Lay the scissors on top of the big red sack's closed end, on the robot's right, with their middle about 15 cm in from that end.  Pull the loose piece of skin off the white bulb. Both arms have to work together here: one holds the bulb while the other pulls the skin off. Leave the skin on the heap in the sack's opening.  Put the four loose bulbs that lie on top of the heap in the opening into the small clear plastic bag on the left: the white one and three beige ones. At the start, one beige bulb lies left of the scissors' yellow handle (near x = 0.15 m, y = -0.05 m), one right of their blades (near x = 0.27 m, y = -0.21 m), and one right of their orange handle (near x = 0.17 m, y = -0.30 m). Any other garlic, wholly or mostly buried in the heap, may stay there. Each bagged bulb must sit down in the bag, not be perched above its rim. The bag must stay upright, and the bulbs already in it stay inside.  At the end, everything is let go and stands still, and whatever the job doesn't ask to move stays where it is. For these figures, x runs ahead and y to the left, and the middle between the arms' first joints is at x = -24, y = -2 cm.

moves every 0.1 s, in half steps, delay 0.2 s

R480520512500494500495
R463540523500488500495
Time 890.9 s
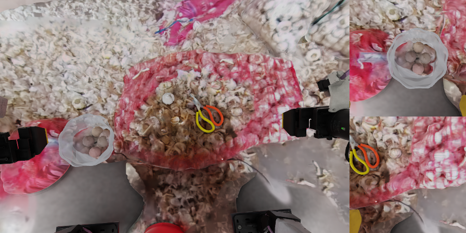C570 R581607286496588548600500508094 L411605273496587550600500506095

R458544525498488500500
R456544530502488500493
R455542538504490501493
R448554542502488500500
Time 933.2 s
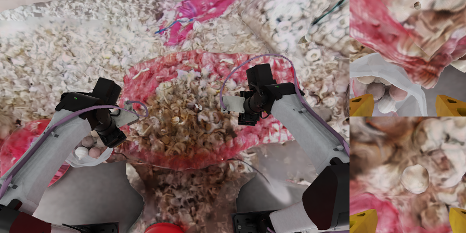C570 R564664313501597523509477597064 L449657288495600505559507420053

L578510533507496495500
L580510535509496495500
L584512537509496495500
L597512543511496495500
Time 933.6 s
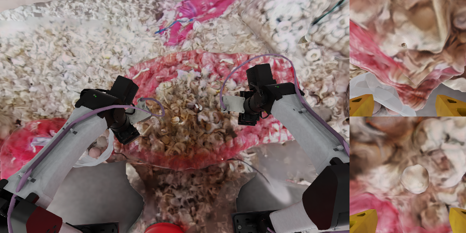C570 R564664313501597523509477597064 L460657291497600507559508420053

L580512535508498497500
L578516533508496497500
L580516535508496497500
L593520541511496495500
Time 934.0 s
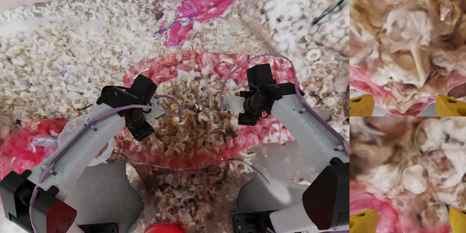C570 R564664313501597523509477597064 L472658294499599510558509419053

L577520530508498497500
L575522526508498497500
L573522530508496497500
L576522534508496497500
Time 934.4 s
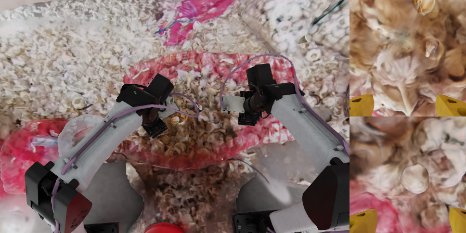C570 R564664313501597523509477597064 L482659297500599513558510419053

L571524530508498497500
L558522522506498499500
L546520518506498499500
L542518520506498499500
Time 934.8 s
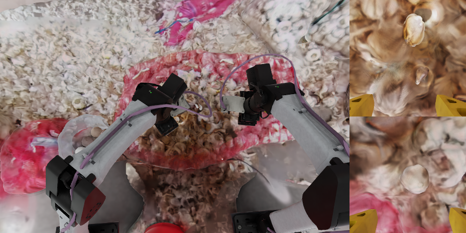C570 R564664313501597523509477597064 L491661300502599516558512419053

L536520517
L538520517
L536520515
L534520515
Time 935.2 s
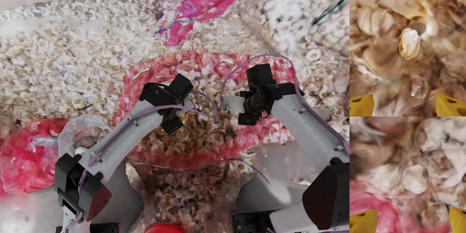C570 R564664313501597523509477597064 L495662302503598517558512420053

L533520512504498501500
L529520512
L523518509
L521516509
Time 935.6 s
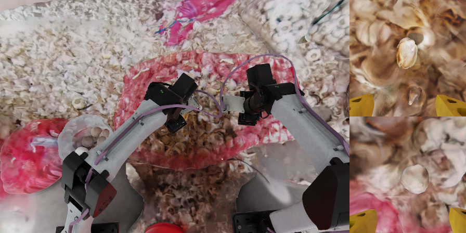C570 R564664313501597523509477597064 L498662303503598518558513420053

L519516509
L519516509
L519516509
L515514508
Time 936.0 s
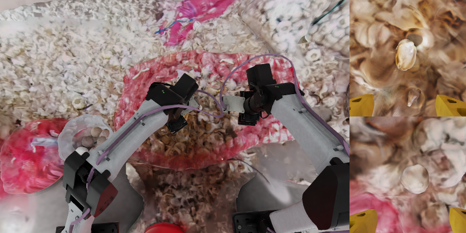C570 R564664313501597523509477597064 L499663303503598518559513420053

L509510507
L505502507
L503496506
L501496504
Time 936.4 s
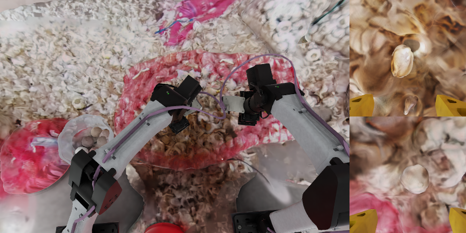C570 R564664313501597523509477597064 L500665303502598518559513420053

L502498502
hold
hold
hold
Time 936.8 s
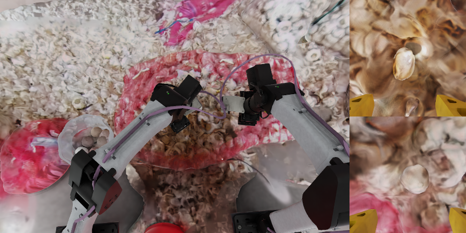C570 R564664313501597523509477597064 L501665304503598519559514420053

R501528508 L499528506
R500558516 L500558514
R500556514 L498558512
R501558510 L495570507
R503552510 L495566505
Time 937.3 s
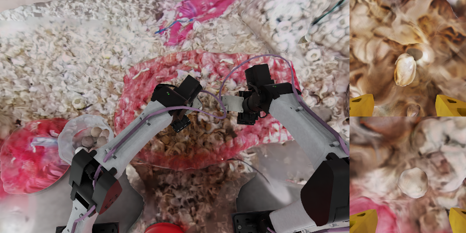C570 R564667314501597523510477597064 L502667305504598521559515421053

R502550512 L495560507
R503554508 L493558509
R501550504 L491556509
R499546506 L491554509
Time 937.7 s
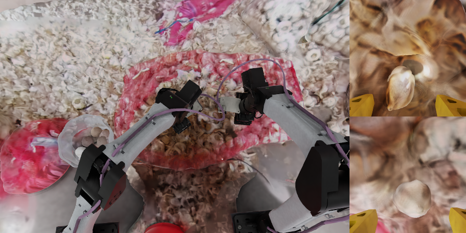C570 R564675317501597523510477597064 L503675306504598520559514421053

R500532502 L487542504
R500522498 L486530502
R500520498502500500486 L484522498497502504488
R500520498502500500486 L484518498497502504488
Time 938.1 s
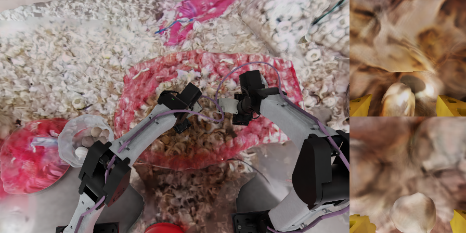C570 R564679318501597522510478597064 L504680308504598521559515421053

R501518494500500500492 L482518496496500503493
R501512492 L484516496
R501510492 L485514494
R501510492 L491510495
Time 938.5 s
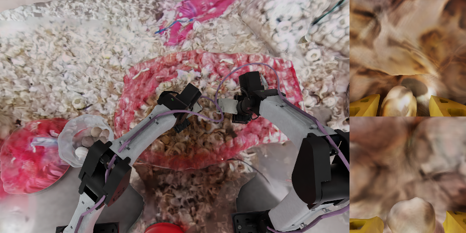C570 R564680318501597524510476597051 L503681308504598521559515421041

R501510492 L495508495
R501510492 L494506497
R501510492498500500460 L494506497498500502460
R501510492498500500460 L494504497498500502460
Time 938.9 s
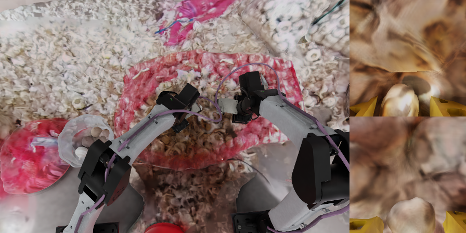C570 R564680318501597524510476597051 L502682308503598520559514420041

R501506492498500500462 L499506492496500499473
R501506492498500500462 L499504492498500502473
R501506492496500499462 L499504492498500502473
R501506492 L499504494
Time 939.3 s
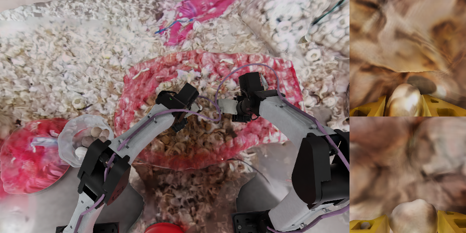C570 R564681318501597524510476596040 L502682309503598521559515421029

R501504492 L499504494
R502486488 L499484490
R500468484 L500466488
R501438478 L498436482
R500410472 L495408475
R500392468 L494388473
R499380480 L503370480
R497406490508500501490 L516376500513500490490
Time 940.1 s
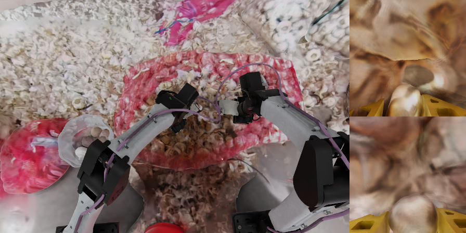C570 R564678315501598521510479597040 L499681305499599516558513420029

R497436492 L521394509516500488490
R497460492 L521418511516500488490
R497468494 L520432515515500490490
R496466497 L522436515516500488490
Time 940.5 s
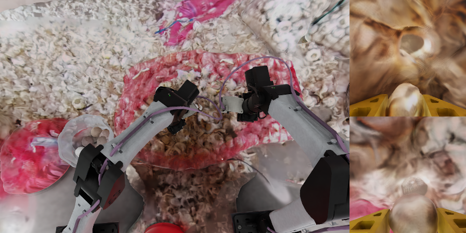C570 R565668314501597522510478597040 L498673303497599513558512419029

R496466501 L524436517516500488490
R497470506506500501490 L522440517516500488490
R499482508 L516452514513500490490
R499496504 L507474509507500495490
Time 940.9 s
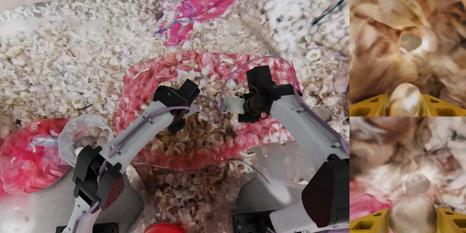C570 R565665313501597522510478597040 L499670303499599515558513420029

R500504500 L503496506
R500504498 L501512504
R500504500 L498516500
R500504500 L498520498
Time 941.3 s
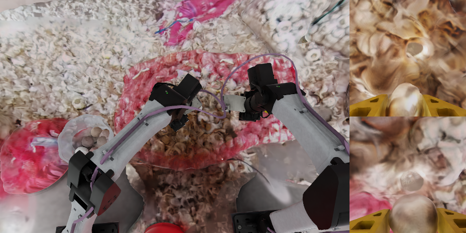C570 R565663313501597524510476597040 L501663304503598521559515420029

R500504500 L498520498
R500504500 L498518500
L498518500
R500504500 L498518498
R500504500 L498512500
R500504498 L498506500
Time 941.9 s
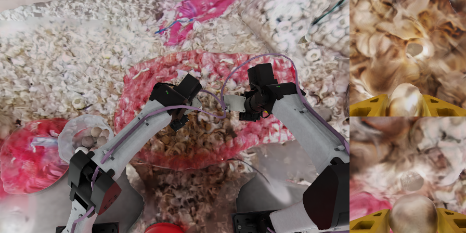C570 R565663313501597524510476597040 L501664304503598520559515420028

R500504498
R500504498
R500504498
R500504498
R500504498
R500504498
R500504498 L471494494501496496490
R500504498 L443486490499494494490
L439474490501494492490
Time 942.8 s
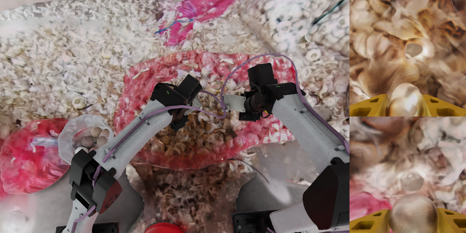C570 R565663313501597524510476597040 L501665304502598519558514420028

R500504498 L434436507508494485490
R500504498 L438418514515494480490
R500504498 L429420503511496479490
L422430498509496481490
